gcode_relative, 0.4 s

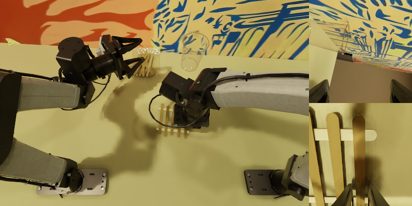R 179 -41 19, 1 0 -100, -8 -100 0, 18. L 355 116 176, 52 -85 -5, 20 6 98, 65. Camera -13 70 587, 43 0 -90, 0 -100 1

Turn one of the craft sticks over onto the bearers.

T1 G91 G1 X-1.5 Y-1.7 Z-8.1 A-1.2 B1.0 C0.0 S17.4
T2 G91 G1 X0.0 Y0.0 Z0.0 A0.0 B0.0 C0.0 S63.7
